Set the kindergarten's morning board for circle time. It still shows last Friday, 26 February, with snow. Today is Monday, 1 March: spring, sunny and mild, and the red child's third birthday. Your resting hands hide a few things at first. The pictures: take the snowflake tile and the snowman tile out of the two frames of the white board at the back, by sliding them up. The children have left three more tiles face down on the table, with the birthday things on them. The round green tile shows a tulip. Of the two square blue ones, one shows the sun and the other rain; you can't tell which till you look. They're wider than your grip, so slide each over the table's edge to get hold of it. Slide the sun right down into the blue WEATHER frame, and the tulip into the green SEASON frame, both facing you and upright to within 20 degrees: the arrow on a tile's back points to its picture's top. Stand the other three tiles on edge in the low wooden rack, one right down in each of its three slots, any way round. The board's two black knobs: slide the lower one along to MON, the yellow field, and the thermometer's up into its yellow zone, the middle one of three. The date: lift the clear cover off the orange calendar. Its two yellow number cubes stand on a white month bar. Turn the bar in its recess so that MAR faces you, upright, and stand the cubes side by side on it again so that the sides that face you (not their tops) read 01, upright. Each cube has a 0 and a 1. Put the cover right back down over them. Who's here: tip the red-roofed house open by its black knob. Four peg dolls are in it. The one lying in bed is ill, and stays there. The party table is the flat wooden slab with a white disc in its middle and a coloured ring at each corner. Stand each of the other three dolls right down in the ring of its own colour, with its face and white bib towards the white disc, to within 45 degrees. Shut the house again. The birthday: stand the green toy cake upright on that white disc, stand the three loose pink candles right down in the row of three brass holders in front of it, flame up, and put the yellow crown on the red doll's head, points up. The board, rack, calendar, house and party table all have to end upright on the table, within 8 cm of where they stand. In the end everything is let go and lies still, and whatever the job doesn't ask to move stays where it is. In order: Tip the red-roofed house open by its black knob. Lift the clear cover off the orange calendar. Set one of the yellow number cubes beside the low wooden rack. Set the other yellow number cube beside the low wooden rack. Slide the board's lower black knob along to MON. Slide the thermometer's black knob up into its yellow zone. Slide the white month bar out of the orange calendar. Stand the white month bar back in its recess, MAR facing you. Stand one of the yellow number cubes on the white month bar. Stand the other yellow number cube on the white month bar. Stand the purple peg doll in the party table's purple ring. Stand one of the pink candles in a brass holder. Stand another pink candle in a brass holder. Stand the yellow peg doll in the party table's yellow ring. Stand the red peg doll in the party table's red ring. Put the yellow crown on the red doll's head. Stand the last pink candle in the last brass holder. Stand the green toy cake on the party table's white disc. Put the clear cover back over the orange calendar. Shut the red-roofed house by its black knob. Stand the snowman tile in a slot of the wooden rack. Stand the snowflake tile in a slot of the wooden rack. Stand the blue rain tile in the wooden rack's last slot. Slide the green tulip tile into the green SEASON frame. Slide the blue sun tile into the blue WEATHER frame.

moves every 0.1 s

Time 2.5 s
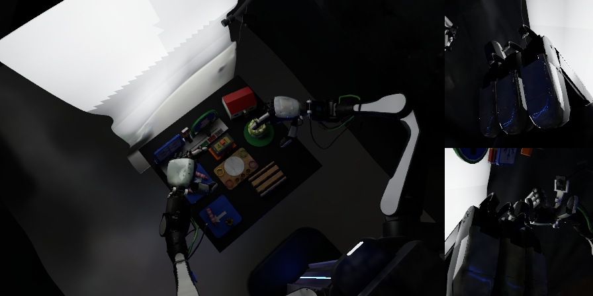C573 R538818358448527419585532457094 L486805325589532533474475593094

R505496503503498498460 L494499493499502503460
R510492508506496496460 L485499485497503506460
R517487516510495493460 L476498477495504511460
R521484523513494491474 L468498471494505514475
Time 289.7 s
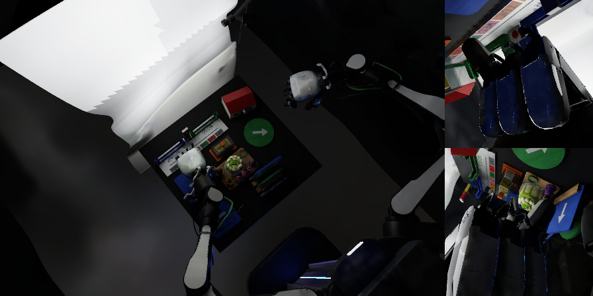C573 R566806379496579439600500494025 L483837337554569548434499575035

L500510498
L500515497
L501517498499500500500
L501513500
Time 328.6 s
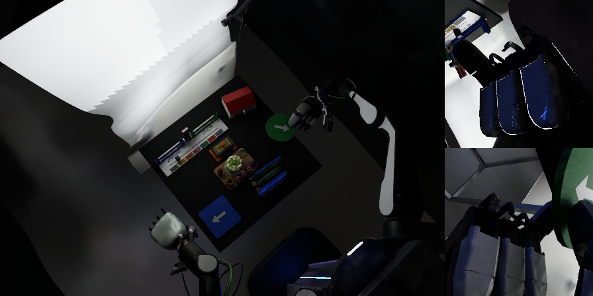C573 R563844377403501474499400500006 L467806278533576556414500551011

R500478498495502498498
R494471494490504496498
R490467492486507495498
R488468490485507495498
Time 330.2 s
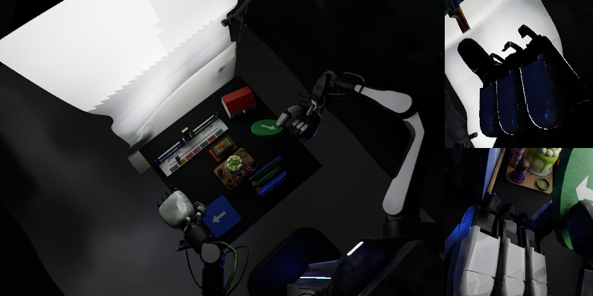C573 R547814363402522503486427567006 L475794297539566564421490560024

R494490493493503498498 L513486524504505500500
R494489493493503499498 L514487524503506501500
R493488493491504497498 L516486527502508503500
R491485492489505497498 L520482533503510503500
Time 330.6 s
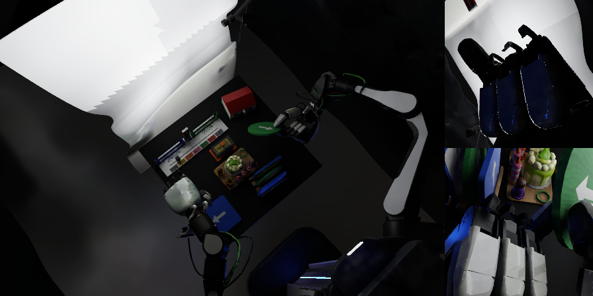C573 R544810361404527506487436576006 L479788306543566562427485566025

R494489493493503499498 L518486526502508501500
R493489493493503498498 L518488525501509503500
R492488492490505496498 L520487528499511505500
R490485490489505497498 L523486531498512506500
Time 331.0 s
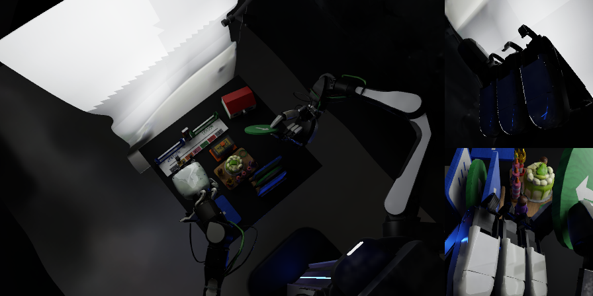C573 R540806358406532509489446584006 L485784315546570555437482575025

R489483488487505496498 L527485534497514507500
R488482488486506496498 L527486535496515508500
R491485490490504498498 L521489527498511505500
R491486490489505497498 L521491525496511507500
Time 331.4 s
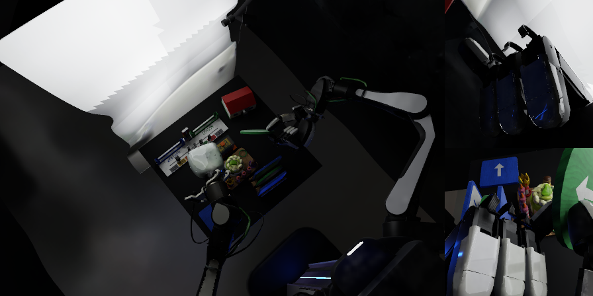C573 R536800354409540510494462592006 L493780325546578543453480586025

R488484490486507495498 L522493526493513511500
R485481487484508496498 L524492529493514511500
R484481486484508496498 L528492529493516511500
R485483485484508495498 L526493527492516512500
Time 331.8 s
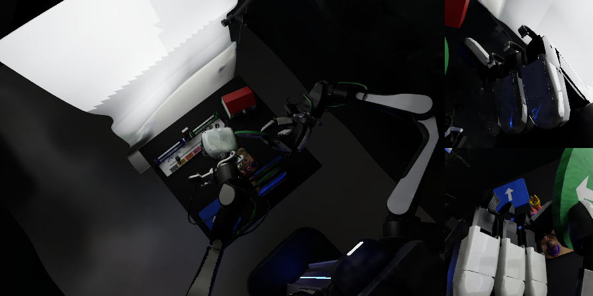C573 R531794350415551511503484599006 L500778334537589526473484595025

R485484485484507495498 L524494525492515512500
R488489487488505497498 L524495523493514511500
R491494490492503499498 L522496520494513510500
R494498493495502499498 L517497514495509506500
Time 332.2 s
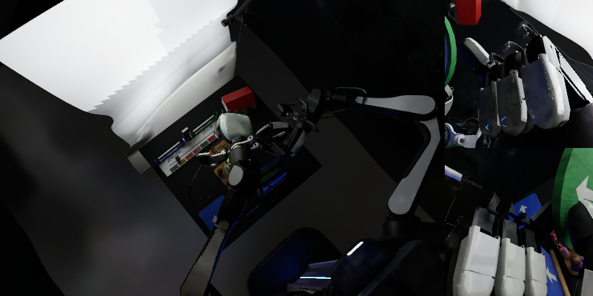C573 R527791346418556508509498600006 L506777341526596511492491599025

R497499496 L514498511496508505500
R498500498 L510498510497507506500
L510499509497506505500
L510499508497506504500
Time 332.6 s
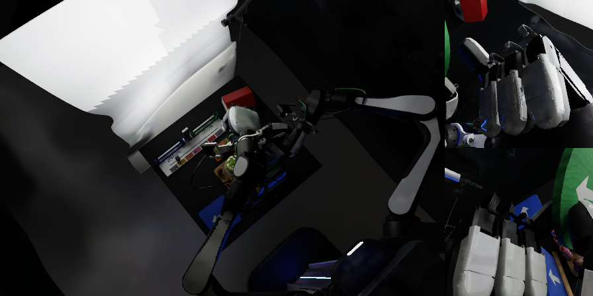C573 R526791345418557508510499600006 L510776344519598504502495600025

L508499506498505503500
L507499506498505504500
L507499506497505504500
L508499506498505503500
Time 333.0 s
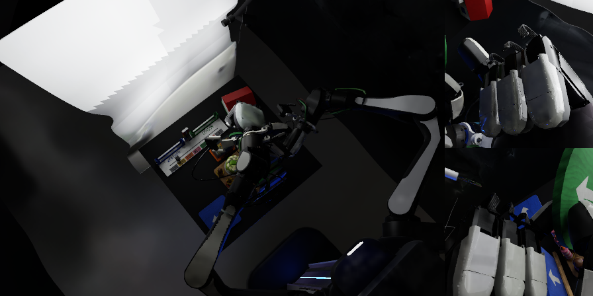C573 R526791345418557508510500600006 L512776345514599500509499600025

L506499504499503502500
L503499502
L502499501
hold
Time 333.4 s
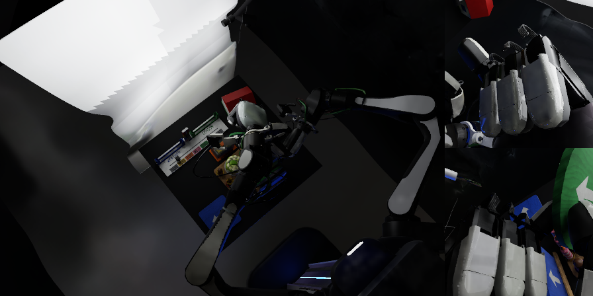C573 R526791345418557508510500600006 L513776346512599499510500599025

hold
L501505500
L500510499
L502514499499502500500
L504515499499503499500
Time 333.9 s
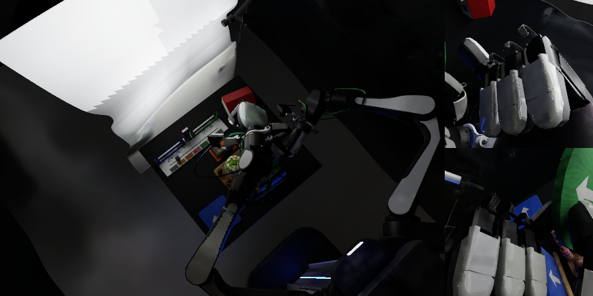C573 R526791345418557508510500600006 L513779347512599499512500599025

L504514499
L502511499500502500500
L502509499
L502508499
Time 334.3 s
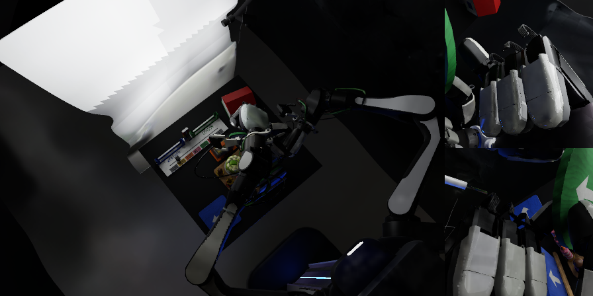C573 R526791345418557508510500600006 L515783347512599498514500599025

L502508499
L502508499499501500500
L502506499
L501505499
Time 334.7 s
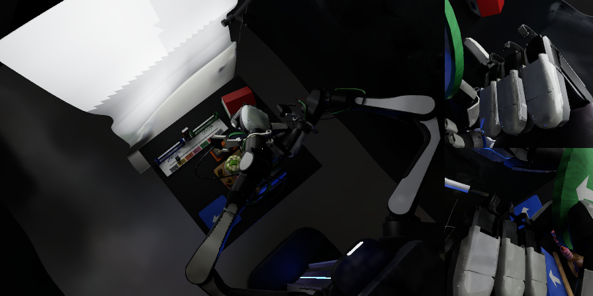C573 R526791345418557508510500600006 L515785346512599498515501599025

L501503500500501500474
L500502500500500500474
L500501500500500500486
hold
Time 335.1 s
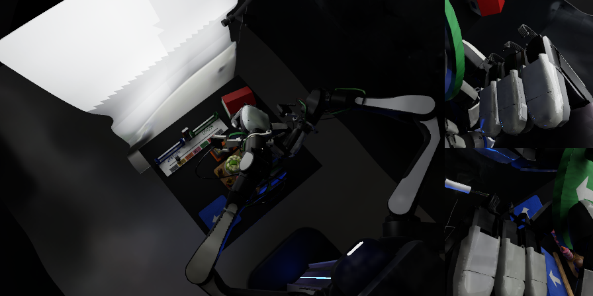C573 R526791345418556508510500600006 L515786347512599498515500599006

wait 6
R501500500500500500530
R501500500500500500530
R500500500500500500522
R500500500500500500514
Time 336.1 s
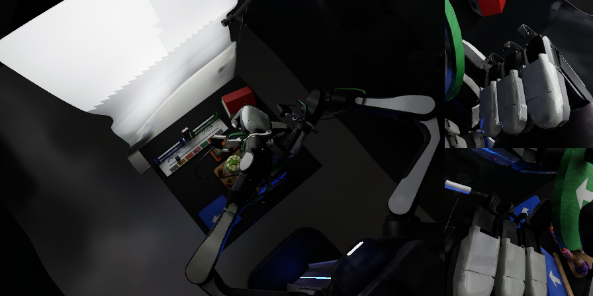C573 R526791345418557508510500600022 L515786347512599497516501599006

R500500500500500499509
R501500500500500499507
R500499500500500500505
R500500500500500500505
R500501500500500500505
R506498500500500500505
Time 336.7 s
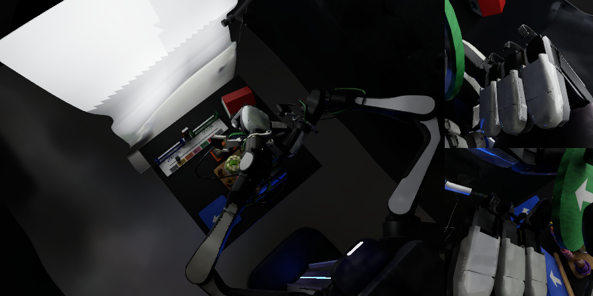C573 R526790345418557508510501600026 L515786347512599497516501599006

R512495500
R521491500
R527488500
R529495509499505495500
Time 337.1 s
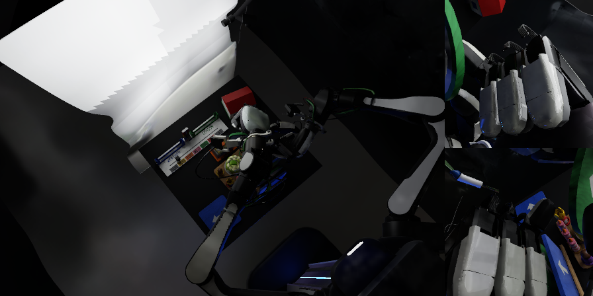C573 R533788344419558507510501600026 L515786347512599497516501599006

R529502518498509491500
R528509526497512489500
R527512529496514489500
R518510522498510492500
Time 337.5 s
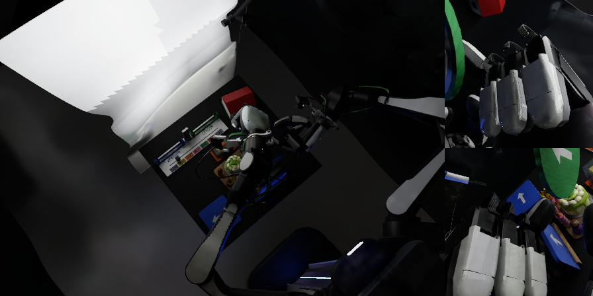C573 R543791352429568515524504597026 L515786347512599497515501599006

R518510521498510491500 L495503503501497498498
R520511525496511490500 L489506505501494496498
R517510521497509492500 L488506505501495497498
R519511523498510491500 L483511510502491496498
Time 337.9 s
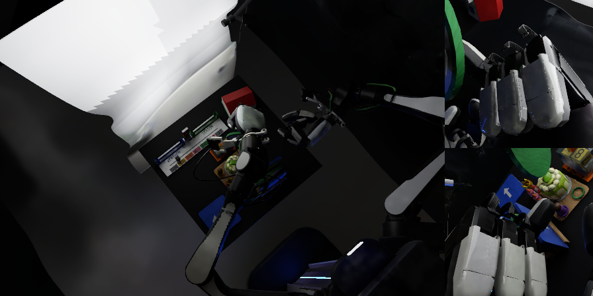C573 R549795359439577519536505593026 L513788348518598500509498600006

R522513525496512489500 L481516515503488493498
R518510521497509491500 L484514512501491495498
R518509522498509491500 L482514511501490495498
R520512524496511490500 L480516515503487492498
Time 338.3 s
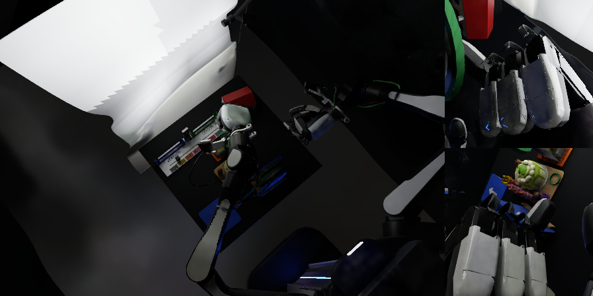C573 R555800367453586522549505587026 L505794353528596507492495600006

R516509520498509492500 L484512512502491495498
R517510521498510491500 L480515511501490495498
R520512524496511490500 L478518515502487492498
R516509519497508492500 L483513512502491496498
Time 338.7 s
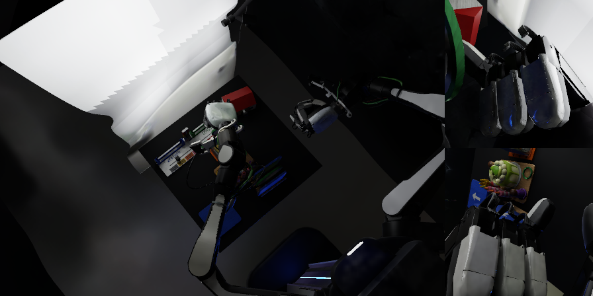C573 R562804375468592523561502579026 L497799357535593514475494597006

R511507514498506494500 L481515512501490496498
R508507510498505495500 L479518515502487492498
R506506507498503497500 L484513512501491495498
R503503505 L481515511501490495498
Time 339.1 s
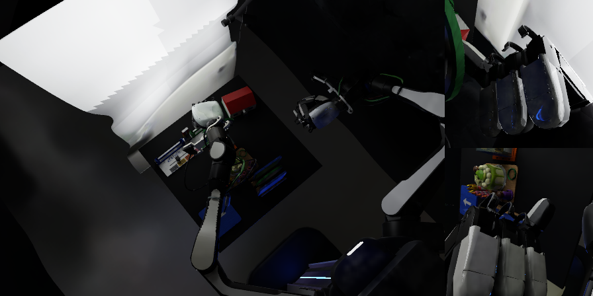C573 R566806379475594522565500576026 L490805361541589522460495592006

L479517515503487492498
L484513512501491496498
L485512509500492497498
L487512511502491494498
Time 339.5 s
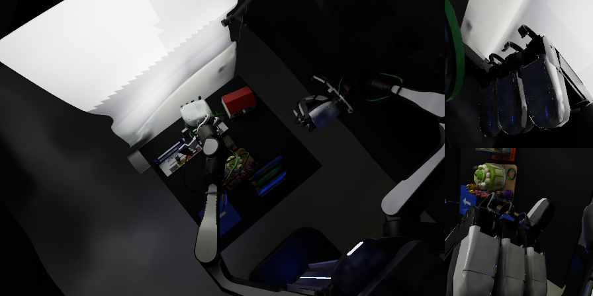C573 R566807379475594522565500576026 L483810365544584531447497585006

L488512512502492495498
L489509509501494497498
L493509507500496497498
L496508506501497498498
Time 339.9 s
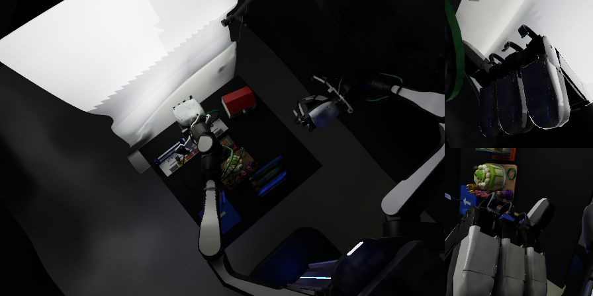C573 R566807379475594522565500576026 L478814368546581536440499580006

L497507506501497498498
L498506505500498499498
L498505505500497498498
L499505505501498498498
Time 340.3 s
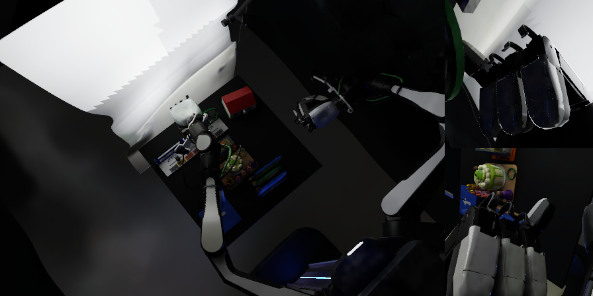C573 R566807379475594522565500576026 L476815370546580538437499577006

L500505504
L501506502
L502504501
L503502501
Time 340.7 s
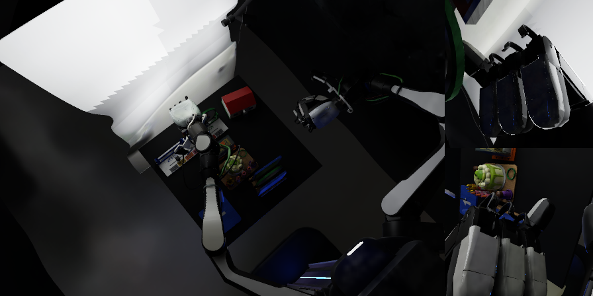C573 R566807379475594522565500576026 L476817370546580539436499577006

L503500502
L502500502
L503500502
L502499502
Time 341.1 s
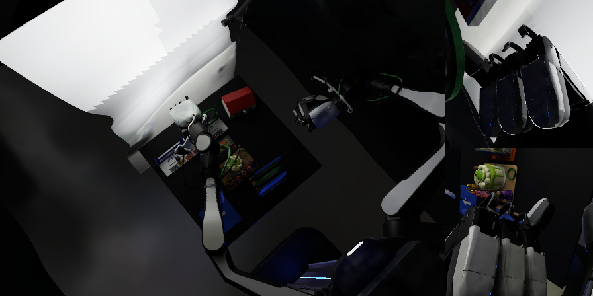C573 R566807379475594522565500576026 L476818370546580539436500577006

L502499501
hold
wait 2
L501501501499499501498
L502503501499498502498
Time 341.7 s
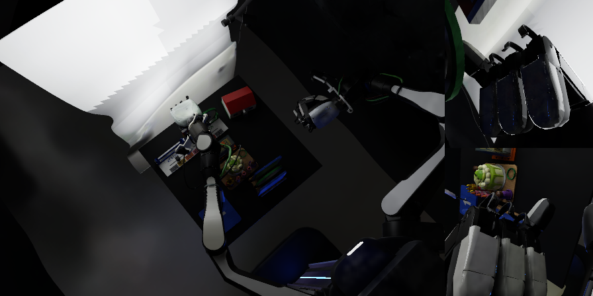C573 R566807379475594522565500576026 L476818370545580539436499577006

L503505501499498503498
L501508500499498503498
L500509500
L502509500
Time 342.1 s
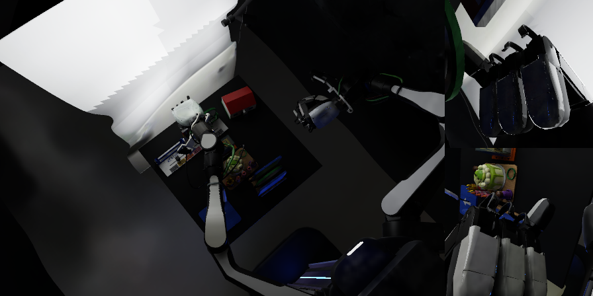C573 R566807379475594522565500576026 L477820371542582539434498575006

L500509500
L500509499
L500508499
L500509499
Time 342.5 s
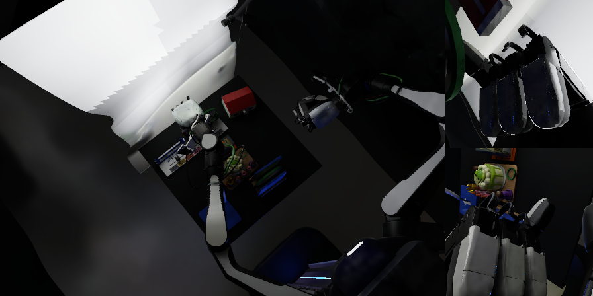C573 R566807379475594522565500576026 L476821371542581540434497575006

L501511498
L502510498
L501505499
L501502500
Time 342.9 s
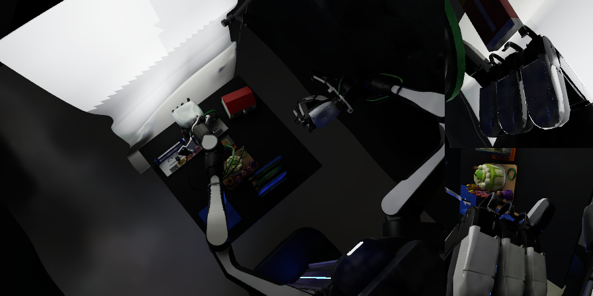C573 R566807379475594522565500576026 L476823371542582540434498575006

L501502499
L500502499
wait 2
L500500500500501500520
L500500500500501500520
L500500500500500500514
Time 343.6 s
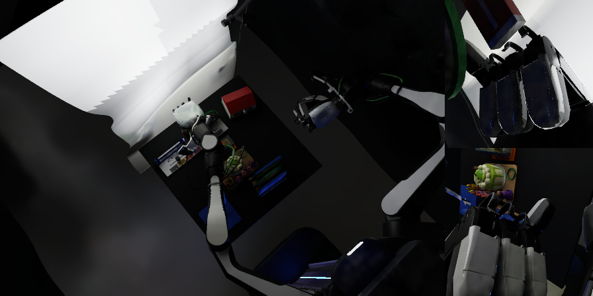C573 R566807379475594522565500576026 L477823371542582539435498576013

L499500499500499501509
L499500499500500500507
L499501499500500500505
L500500500500500500505
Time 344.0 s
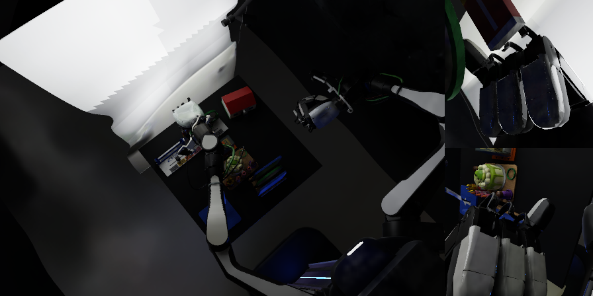C573 R566807379475594522565500576026 L477823371542582539434498575017

hold
L498494499
L496489499
L499477500
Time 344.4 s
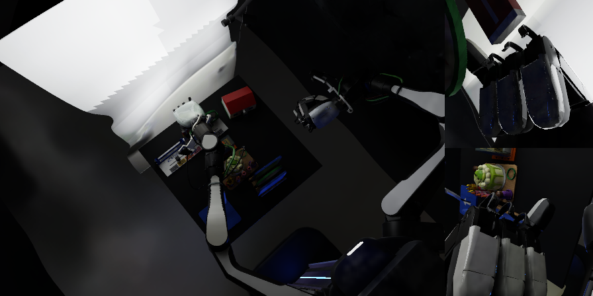C573 R566807379475594522565500576026 L477822371542582538435498576018

L499467499502501500500
L505467497505508501521
L510473494506515502521
L512484485505518503517
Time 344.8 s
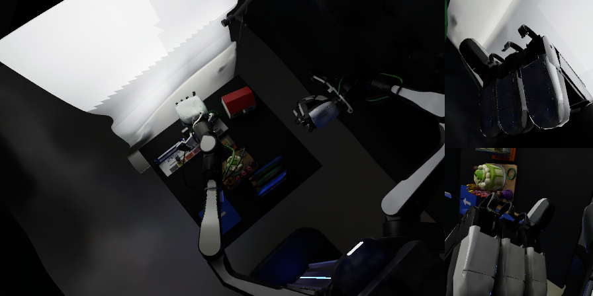C573 R566807379475594522565500576026 L481810370546581537446492584030

L511491479505519503511
L509495474504520504507
L507498471504520504505
L506499468504519504505
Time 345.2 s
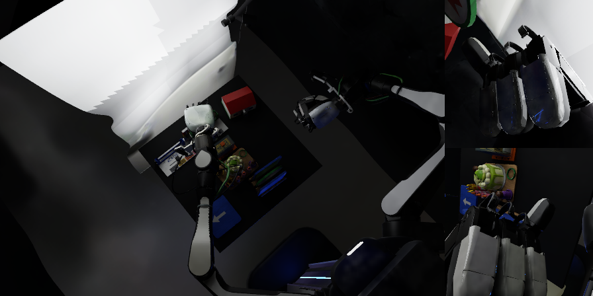C573 R566807379475594522565500576026 L487808361550582528473484595035

L504500466503519504500
L502502463502519505500
L499503462502519506500
L497506461501519506500
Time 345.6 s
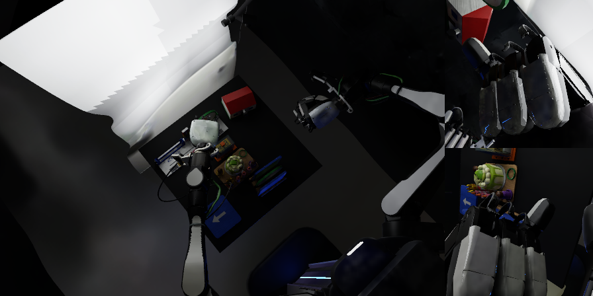C573 R566807379475594522565500576026 L489809349551585517501480598036

L495507460501519506500
L491510460500519506500
L490512460499519506500
L491508475499511504500
